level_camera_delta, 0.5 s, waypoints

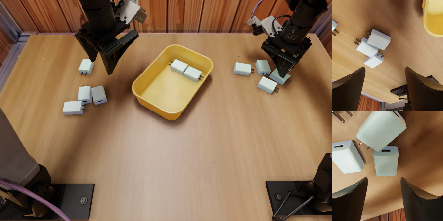R 369 453 423, 1 100 -1, 72 0 69, 50. L -158 370 364, 2 100 5, 76 2 -65, 62. Camera 504, 1 86 51, 100 -1 0

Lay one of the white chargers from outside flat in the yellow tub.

R500500500500500500499 L464570486495559504501
